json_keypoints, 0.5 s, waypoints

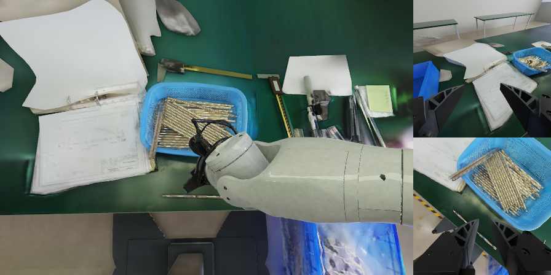R 339 -77 130, 19 25 -95, 62 -78 -8, 24. L 365 412 229, 76 -31 -57, -39 -92 -4, 80. Camera 242 -78 769, 26 -1 -96, -2 -100 0
{"right": {"points": [316.6, -107.2, 243.8, 325.4, -60.2, 131.5, 352.7, -94.3, 128.0]}, "left": {"points": [272.9, 448.8, 297.2, 344.8, 366.2, 227.1, 384.2, 458.0, 230.6]}}

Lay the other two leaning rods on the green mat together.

{"right": {"points": [409.5, 30.4, 244.6, 428.7, 61.2, 127.4, 432.9, 9.6, 125.9]}}
